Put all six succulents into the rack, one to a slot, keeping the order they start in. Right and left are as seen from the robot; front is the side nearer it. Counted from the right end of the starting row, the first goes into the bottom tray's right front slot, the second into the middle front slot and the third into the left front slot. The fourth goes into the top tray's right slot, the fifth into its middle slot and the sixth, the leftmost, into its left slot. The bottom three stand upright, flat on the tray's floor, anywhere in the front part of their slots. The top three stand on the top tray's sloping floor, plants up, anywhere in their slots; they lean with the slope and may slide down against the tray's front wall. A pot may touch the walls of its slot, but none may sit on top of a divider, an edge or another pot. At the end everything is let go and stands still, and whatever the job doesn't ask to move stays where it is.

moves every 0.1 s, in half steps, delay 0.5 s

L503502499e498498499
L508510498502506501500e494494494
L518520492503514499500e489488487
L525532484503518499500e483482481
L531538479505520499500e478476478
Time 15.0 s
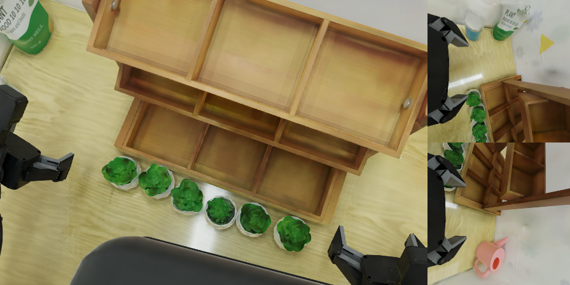C577 R560689263508559580599503488107e540625140 L426688300528583549585503447107e409641193

L539540472506522494500e476470474
L542540464505522491500e473468475
L540536458508520491500e471464474
L538530455510516487500e471462474
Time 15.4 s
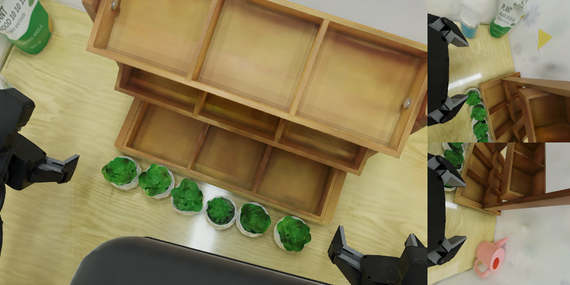C577 R560689263508559580599503488107e540625140 L429689300531581550582504442107e408639192

L532524452506512485500e475462476
L526518455506508485500e477466480
L518510460506504485500e478468483
L512508463504500489500e481472485
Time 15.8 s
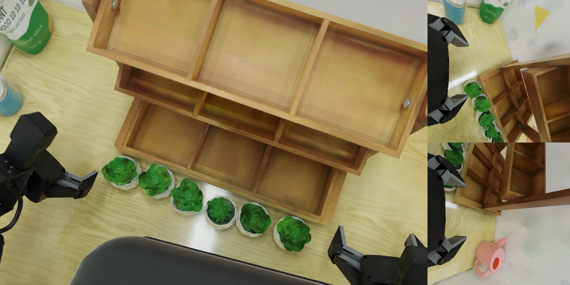C577 R560689263508559580599503488107e540625140 L438695296543575550572504431107e404634187

L505506471502500492500e485478489
L505504480e491486495
L499504490e497494498
L500502496
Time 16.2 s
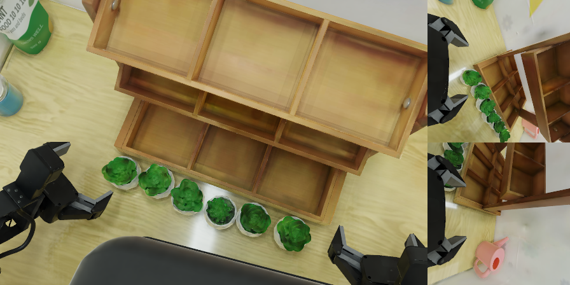C577 R560689263508559580599503488107e540625140 L445698289555566552567502426107e399627183

hold
hold
hold
L503512502501504498468
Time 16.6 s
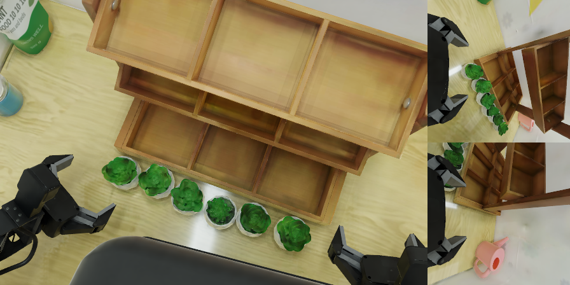C577 R560689263508559580599503488107e540625140 L446698285558562553567500426107e397623181

L506524506501510498468
L506530510500512500475
L504518509500508500493e474508533
L506518510500508500500e475506532
L508524507500512500500
L508528509500512500500
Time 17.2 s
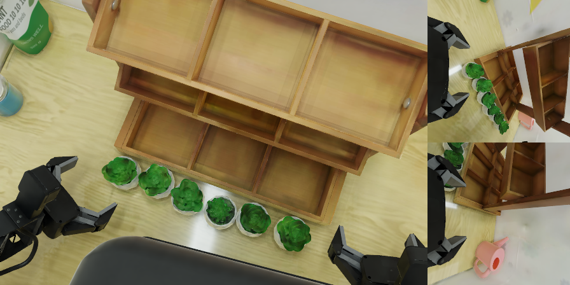C577 R560689263508559580599503488107e540625140 L447700284560561552566500425091e396624182

L507528511502512501500
L507520511502510501500
L509520512500508500500
L512522511500506500500
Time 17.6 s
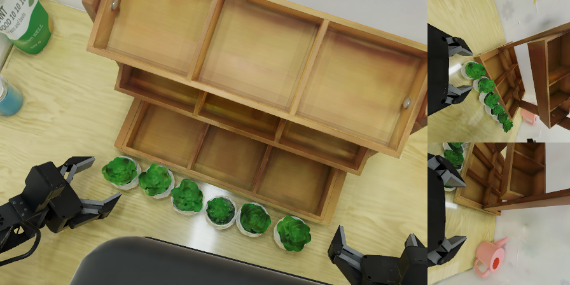C577 R560689263508559580599503488107e540625140 L448705286563561548561499420075e392626188

L514524512500506500500
L512518511
L514514512
L518516513
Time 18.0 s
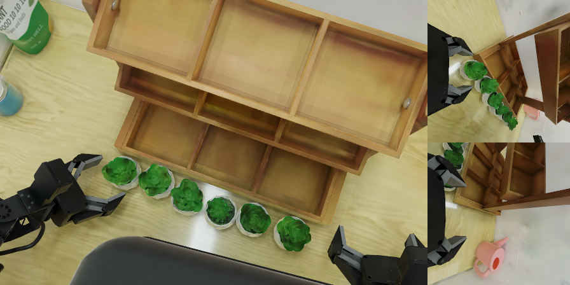C577 R560689263508559580599503488107e540625140 L449710287567561543554499416075e391630194

L515512511
L508504507502502501470
L502500504502502501470
L502500501500500500479
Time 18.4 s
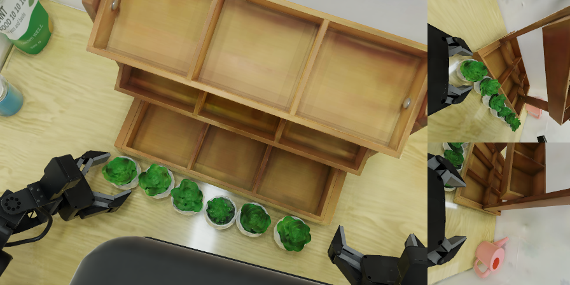C577 R560689263508559580599503488107e540625140 L452714289568561540552499414075e392633198

L500502500500500500489
L500502500500500500489
L500502500500500500489
L498490499
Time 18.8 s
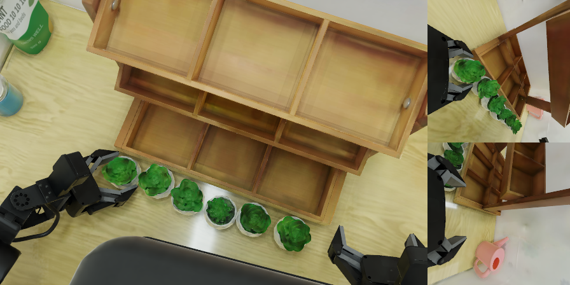C577 R560689263508559580599503488107e540625140 L454716290568561540551500414067e393635200

L497476498
L496470500
L493468500
L492468498
L492468498
L492468498
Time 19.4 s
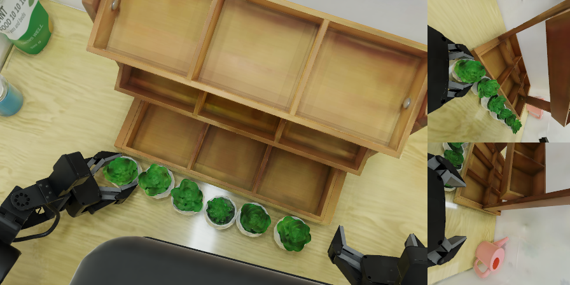C577 R560689263508559580599503488107e540625140 L454716290568561540551500414057e393635200

L492468498
L490468497
L490476497
L494486499
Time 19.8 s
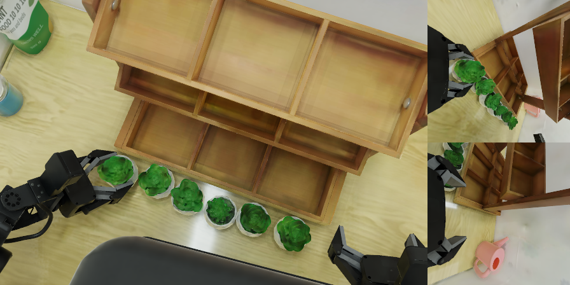C577 R560689263508559580599503488107e540625140 L453709290568561540551500414057e391632197

L500494500
L501496503
L501496503
L501496503
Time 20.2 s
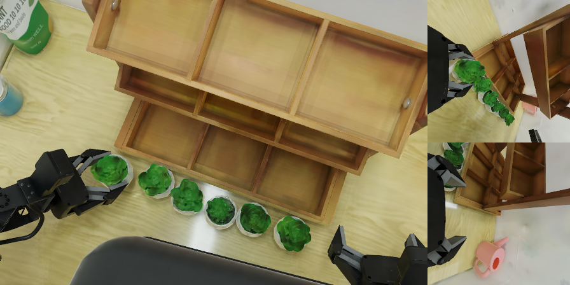C577 R560689263508559580599503488107e540625140 L451704289568561540551500414057e389629195

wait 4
L504480514500498496490e503502499
L514424543505496484490e506508501
L527348573511496469490e514514504
L536280581518502457490e519522507
L540238558524510454490e524524507
L544222516526520455490e526526508
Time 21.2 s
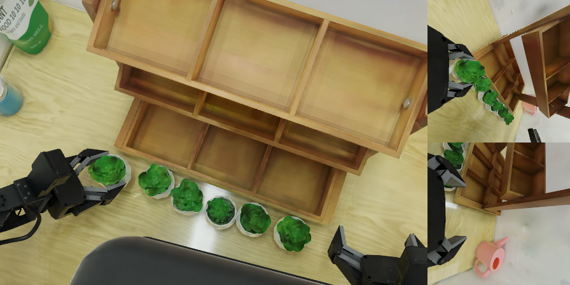C577 R560689263508559580599503488107e540625140 L451702289569561540551499414057e389628194

L544240468526528462490e526524508
L542282434528530472490e525522505
L535344428522526482490e521516503
L520412449512516491490e514512504
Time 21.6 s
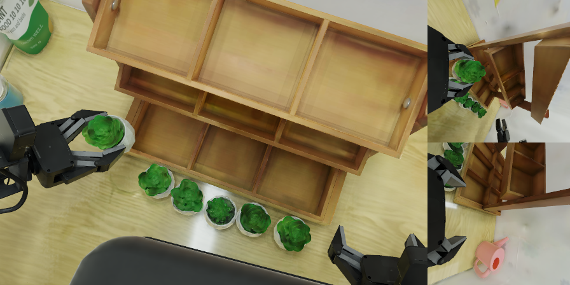C577 R560689263508559580599503488107e540625140 L458669300582540542548492413057e391631195

L507466481505506499490e508506502
L499494497
hold
hold
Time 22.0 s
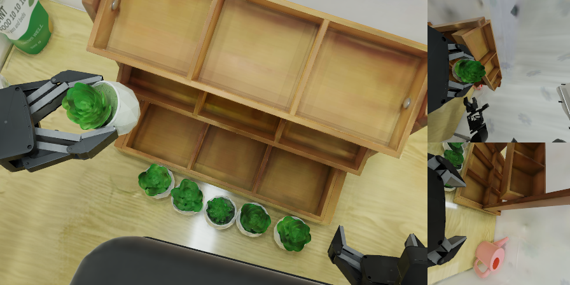C577 R560689263508559580599503488107e540625140 L466624294595513529529495405057e395635196

hold
L507502516502494501490e506510510
L523506552506482506490e516528537
L543504589511470509490e526548571
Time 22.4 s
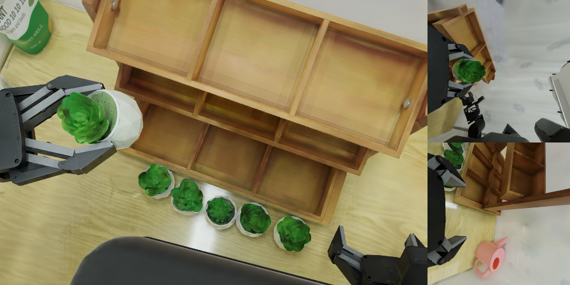C577 R560689263508559580599503488107e540625140 L469613287597508522522499402057e397636197

L552488611518464508490e536556594
L550470610523462509490e539550605
L539458592522466506490e535538596
L527462553517480503490e524522567
L515478518508494502490e510508531
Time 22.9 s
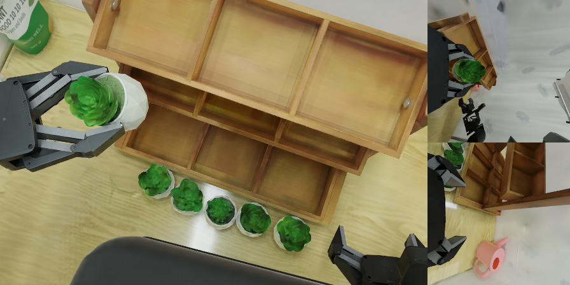C577 R560689263508559580599503488107e540625140 L471615295594512533533503406057e399639202

L505492503
L502496501
hold
hold
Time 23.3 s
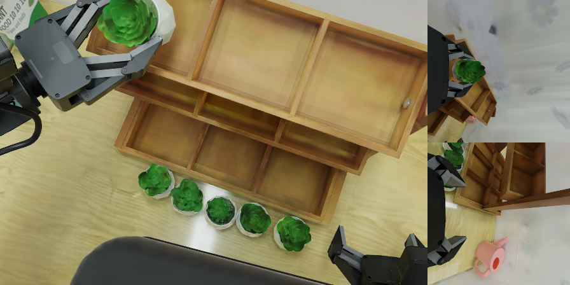C577 R560689263508559580599503488107e540625140 L478611316580511558556517419057e406648218

hold
L507512504498500503490e502502508
L516538516490500513490e507506532
L526564527483498522490e512508563
